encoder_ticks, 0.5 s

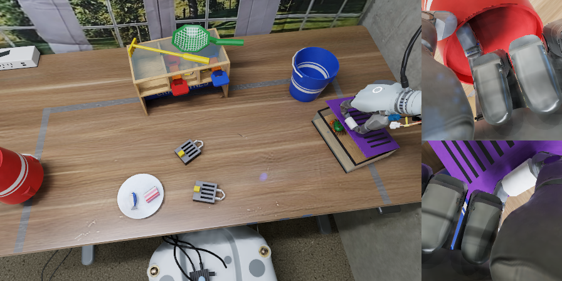R joints -61 -52 21 -91 -43 46 45, 488 -446 129, 5 -22 -98, -98 -22 0, 30, tips -57 -142 233, -54 -182 235, -23 -143 136, -2 -144 133, 17 -150 125. L joints 76 61 -36 -88 30 -52 -43, 429 502 186, 1 18 -98, 100 -7 0, 0, tips -71 157 213, -71 166 214, -45 148 126, -24 151 123, -4 157 116. Camera 158 3 772, 46 -6 -89, -15 -99 -1
1351,1451,2286,1012,1562,2576,2564,30,-57,-142,233,-54,-182,235,-23,-143,136,-2,-144,133,17,-150,125,2909,2742,1635,1047,2388,1460,1557,0,-71,157,213,-71,166,214,-45,148,126,-24,151,123,-4,157,116

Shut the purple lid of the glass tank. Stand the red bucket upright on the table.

1342,1467,2242,1049,1520,2574,2482,53,-59,-139,234,-55,-185,235,-23,-143,136,-2,-144,133,17,-150,125,2909,2743,1633,1047,2386,1460,1556,0,-71,157,213,-71,166,214,-45,148,126,-24,151,123,-4,157,116
